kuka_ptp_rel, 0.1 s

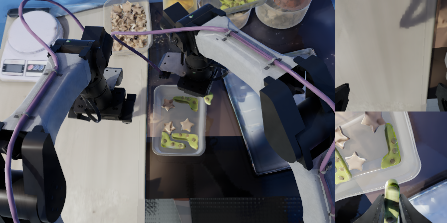R joints 26 126 105 -70 0 -33, 380 -65 100, -1 0 -100, 86 -52 0, 14. L joints -15 113 88 -68 0 -1, 341 156 111, -6 1 -100, -25 -97 1, 89. Camera -1 8 860, 41 1 -91, -14 -99 -8

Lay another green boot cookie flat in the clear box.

R: PTP_REL {A1 0.45, A2 0.50, A3 0.65, A4 -0.29, A5 0.00, A6 -0.13}
R: GRIP(11.7)
L: PTP_REL {A1 0.82, A2 -0.14, A3 -0.12, A4 0.17, A5 0.15, A6 0.71}
L: GRIP(89.6)
